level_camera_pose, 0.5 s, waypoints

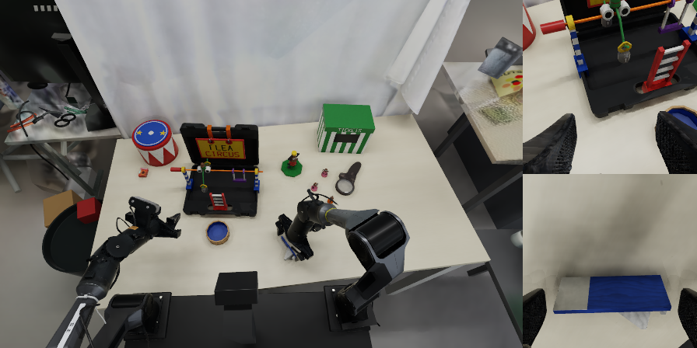R 97 914 302, -19 97 -14, 52 -2 -85, 98. L -282 756 344, 25 64 72, 95 0 -33, 60. Camera 950, 0 84 54, 100 0 0
R524728325481597486552498415098 L430689336525564572595500467060

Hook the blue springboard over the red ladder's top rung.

R524732325481597488554500416099 L430689336525564572595499467061
